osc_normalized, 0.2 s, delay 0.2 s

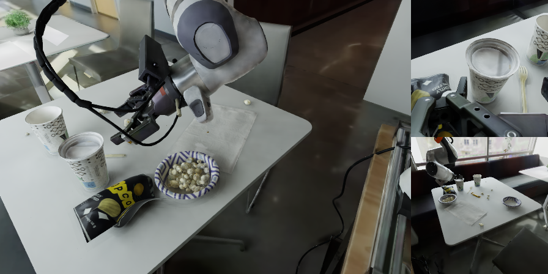R 591 286 154, 65 60 -47, 71 -70 8, 87. Camera 159 533 482, 48 -62 -62, -81 -59 -3

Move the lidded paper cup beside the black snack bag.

[0.001, 0.000, 0.003, 0.000, 0.000, 0.000, -1.00]
